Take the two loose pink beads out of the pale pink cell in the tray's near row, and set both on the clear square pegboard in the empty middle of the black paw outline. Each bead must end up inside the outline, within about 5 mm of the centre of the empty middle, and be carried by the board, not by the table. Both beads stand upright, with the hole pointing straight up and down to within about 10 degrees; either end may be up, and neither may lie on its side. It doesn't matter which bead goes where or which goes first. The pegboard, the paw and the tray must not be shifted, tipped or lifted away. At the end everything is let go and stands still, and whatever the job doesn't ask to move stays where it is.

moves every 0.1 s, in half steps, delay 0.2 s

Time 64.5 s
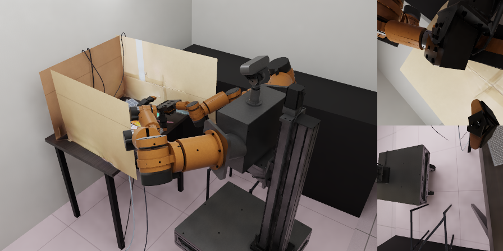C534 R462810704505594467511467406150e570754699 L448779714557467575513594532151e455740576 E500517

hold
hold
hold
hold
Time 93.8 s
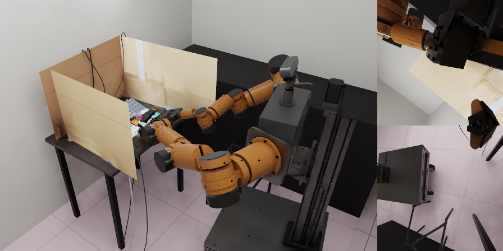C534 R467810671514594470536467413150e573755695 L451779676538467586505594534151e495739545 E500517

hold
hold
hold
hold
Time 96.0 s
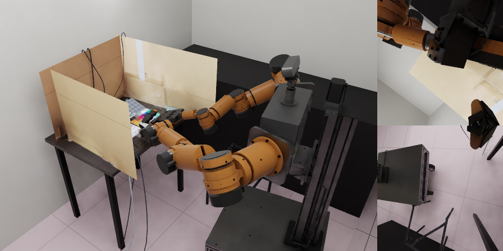C534 R469811671514594470536467413150e575755695 L452780676538467586505594534151e497741546 E500517

R501498502 L497498495
R501496502 L497494495
R501492502 L499494494
R501492502 L499494494
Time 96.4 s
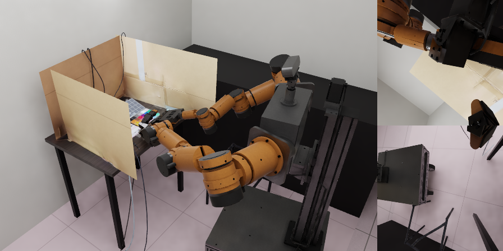C534 R469811671514594470536467413150e575755696 L452780675538467586505594534151e497744544 E500517

R500492500 L498492492
R500492500 L498492492
R500496500 L498498496
R501498502
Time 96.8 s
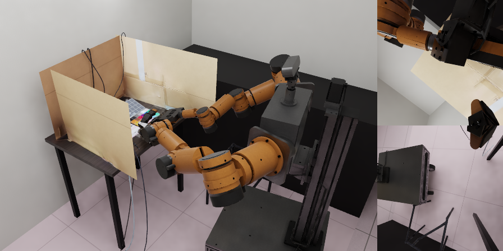C534 R469809672514594470536467413150e574755697 L451778673538467586505594534151e496747543 E500517

R501500502
hold
hold
hold
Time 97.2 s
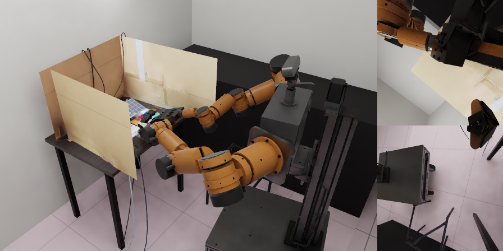C534 R469809672514594470536467413150e574754697 L451778673538467586505594534151e495747543 E500517

hold
B502502496
B505505491
B509509487
B512512485
B514514483
B515515482
B515515481
B515515480
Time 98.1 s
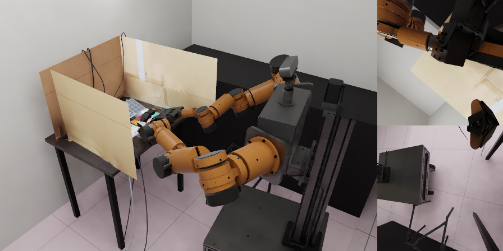C534 R468809674513594470534467412150e574755697 L450778676540467585506594534151e492747544 E500517

B515516480
B515516480
B515516480
B516516480
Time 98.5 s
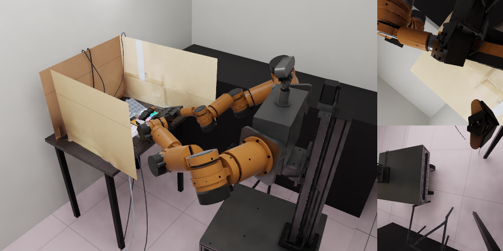C534 R467809677512594469531467411150e573755697 L449778680542467584507594534151e487747547 E500517

B516516480
B516515480
B515515480
B515515480
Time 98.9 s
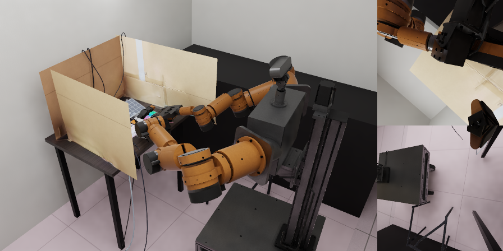C534 R465809681511594469528467410150e572755697 L447778684545467583508594534151e481747549 E500517

B515516480
B515516480
B515516480
B515516480
